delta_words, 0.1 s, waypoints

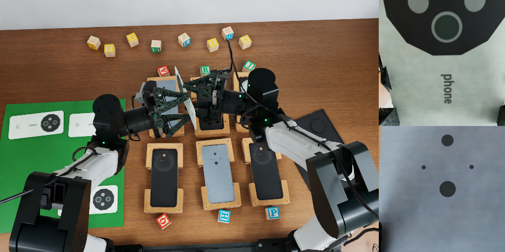R 0 705 352, -97 13 21, 6 95 -32, 73. L -7 694 318, 95 3 30, -6 -95 31, 73. Camera 916, 0 93 36, 100 0 0

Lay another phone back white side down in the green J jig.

R down 1 cw 1 close 10 L down 1 near 1 tipnear 1 cw 1 close 11
